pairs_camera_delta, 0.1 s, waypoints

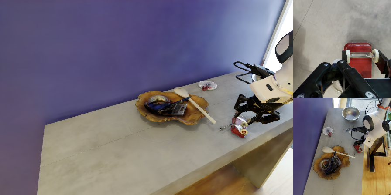R 375 81 601, -11 58 81, 84 49 -24, 49. Camera 436, -2 -84 -54

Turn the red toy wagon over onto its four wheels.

position x=-1 y=-23 z=-20 rotation rx=-3.6 ry=+3.4 rz=-5.2 grip=-41
